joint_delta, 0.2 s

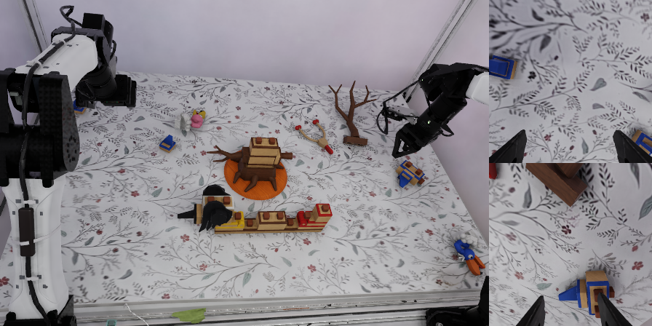R joints 4 124 105 -70 -6 -30, 424 -372 85, 3 12 -99, 51 -86 -9, 53. L joints -2 133 116 -52 1 -4, 542 381 91, 38 -4 -93, 2 -100 5, 85. Camera -122 206 699, 62 -18 -77, -10 -98 15

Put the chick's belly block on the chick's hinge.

R483521515494564430501 L549526519556527572501
